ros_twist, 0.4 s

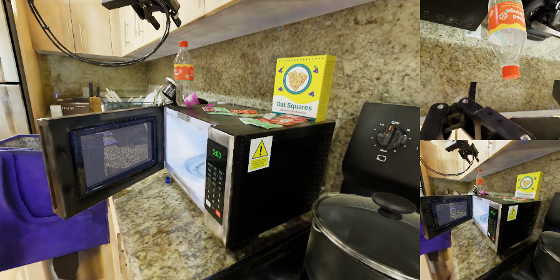R 759 125 543, 81 13 -58, -16 99 0, 88. Camera 326 -464 385, 71 64 -28, 68 -73 5

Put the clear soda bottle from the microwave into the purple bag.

twist: {linear: {x: 0.104, y: 0.031, z: -0.037}, angular: {x: 0.01, y: -0.01, z: 0.00}}
gripper: {position: 0.078}
